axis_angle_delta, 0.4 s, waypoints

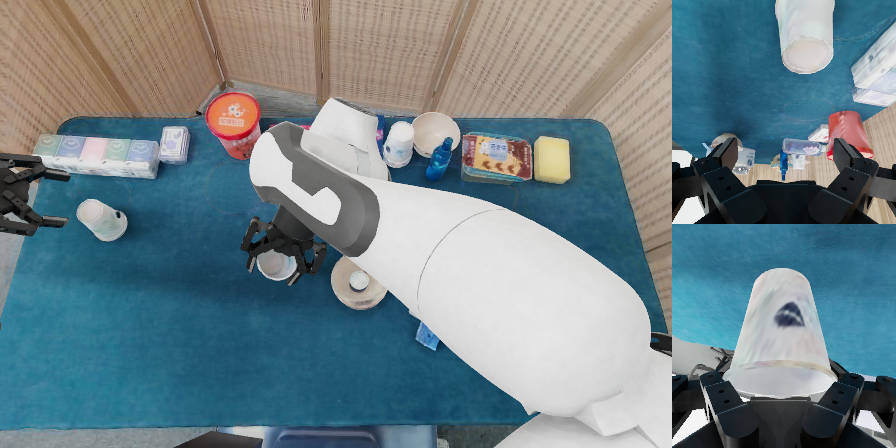R 403 152 154, -59 35 -73, -13 -93 -34, 66. L 481 547 184, 24 -72 -66, 94 34 -2, 85. Camera 243 21 854, 36 4 -93, 13 -99 1

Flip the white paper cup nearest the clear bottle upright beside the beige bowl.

right position: 0.0 -0.1 -2.9; rotation: -0.77 0.40 -0.50 13.8; gripper: 6.6
left position: 0.4 4.3 -5.5; rotation: -0.18 -0.67 0.72 2.4; gripper: 8.5
